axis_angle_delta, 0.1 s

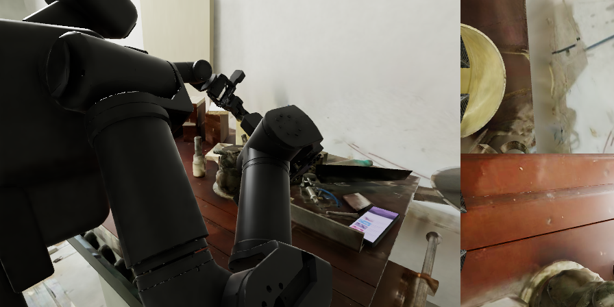R 304 -206 93, 10 56 -82, 98 -17 0, 36. L 783 152 135, 72 -7 -69, -10 -99 0, 26. Camera -168 -558 478, 70 60 -39, 65 -76 0

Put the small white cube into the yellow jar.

right position: 0.0 0.0 0.0; rotation: -0.94 0.24 0.23 0.1; gripper: 3.8
left position: 0.0 0.1 0.3; gripper: 2.7
